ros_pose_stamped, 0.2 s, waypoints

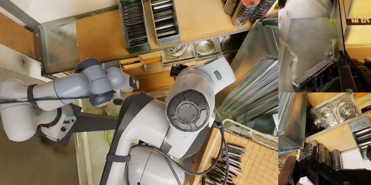R 352 -332 873, 47 1 -88, -3 100 -1, 87. L 383 181 74, 61 38 -69, 51 -86 -2, 4. Camera 162 -320 1505, 9 22 -97, 35 -92 -17
right_pose: {position: {x: 0.3521, y: -0.3320, z: 0.8734}, orientation: {x: -0.013, y: 0.970, z: 0.000, w: 0.243}}
right_gripper: {position: 0.0874}
left_pose: {position: {x: 0.3831, y: 0.1811, z: 0.0743}, orientation: {x: -0.888, y: -0.240, z: -0.376, w: 0.114}}
left_gripper: {position: 0.0044}

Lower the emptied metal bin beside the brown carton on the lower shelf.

left_pose: {position: {x: 0.3944, y: 0.1889, z: 0.0559}, orientation: {x: -0.898, y: -0.226, z: -0.362, w: 0.108}}
left_gripper: {position: 0.0000}
